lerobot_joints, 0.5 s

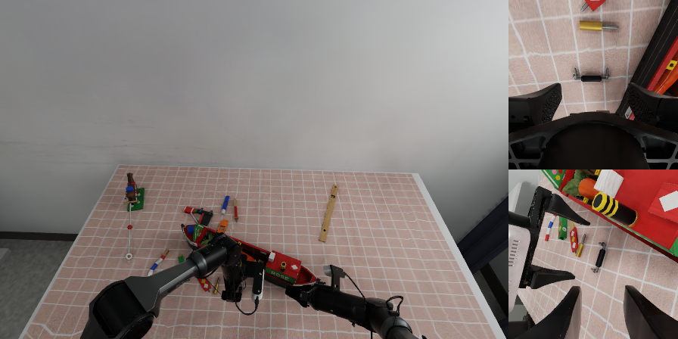R joints -4 81 -22 89 54 -78, 249 -134 118, 38 79 -48, 25 -58 -77, 30. L joints -39 112 -81 -6 59 58, 285 26 61, 1 -8 -100, 100 -10 1, 85. Camera -43 -37 890, 70 2 -71, 3 -100 0
{"right_j1.pos": -3.9, "right_j2.pos": 80.6, "right_j3.pos": -22.1, "right_j4.pos": 89.3, "right_j5.pos": 53.7, "right_j6.pos": -78.0, "right_grip.pos": 30, "left_j1.pos": -39.2, "left_j2.pos": 111.9, "left_j3.pos": -80.8, "left_j4.pos": -6.0, "left_j5.pos": 58.9, "left_j6.pos": 58.1, "left_grip.pos": 85}

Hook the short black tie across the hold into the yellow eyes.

{"right_j1.pos": -4.0, "right_j2.pos": 80.9, "right_j3.pos": -21.8, "right_j4.pos": 89.6, "right_j5.pos": 55.0, "right_j6.pos": -78.6, "right_grip.pos": 29, "left_j1.pos": -39.6, "left_j2.pos": 112.7, "left_j3.pos": -80.7, "left_j4.pos": -5.9, "left_j5.pos": 58.7, "left_j6.pos": 58.4, "left_grip.pos": 86}
